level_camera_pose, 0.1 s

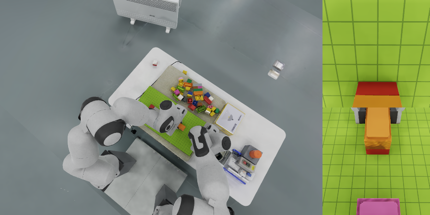R 232 1160 129, -34 91 23, 57 1 82, 31. L 120 1185 206, 33 91 -23, 57 0 82, 31. Camera 1267, 0 96 27, 100 0 0
R558790282466591523557501582031 L530796302533591477557500582031

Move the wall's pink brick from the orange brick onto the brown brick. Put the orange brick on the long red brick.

R558792281466591523557500582000 L530799301533591477558500581000
